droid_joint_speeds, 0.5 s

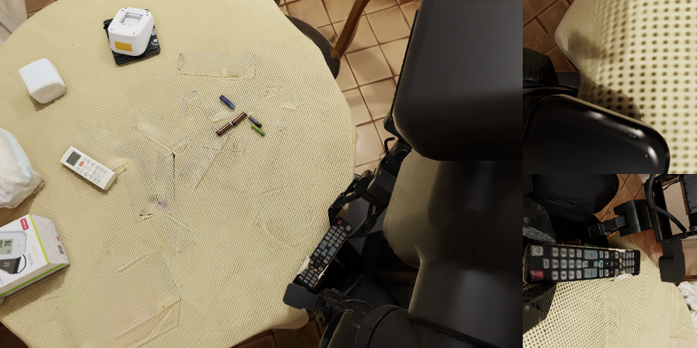R joints 17 -46 67 -116 4 15 -1, 39 41 18, 20 74 -64, 97 -26 0, 48. L joints 47 18 -8 -113 33 50 24, 13 227 -112, 8 1 -100, 1 -100 -1, 4. Camera 193 195 955, 9 -23 -97, -93 -36 0

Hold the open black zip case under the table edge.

[-0.02, 0.00, 0.02, -0.02, 0.01, 0.04, 0.03, 0.95, -0.01, 0.05, -0.03, 0.01, 0.07, -0.03, 0.05, 1.00]
